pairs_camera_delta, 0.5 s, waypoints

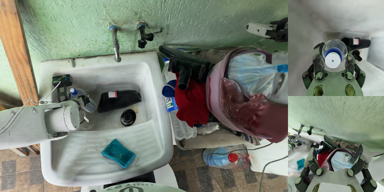R 292 -180 421, -34 -57 75, 93 -33 17, 120. L -281 6 800, -8 -30 95, 98 -21 1, 58. Camera 984, 8 -30 -95

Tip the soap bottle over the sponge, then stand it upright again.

L: position x=-8 y=-10 z=+37 rotation rx=+4.1 ry=-7.7 rz=+4.2 grip=-39
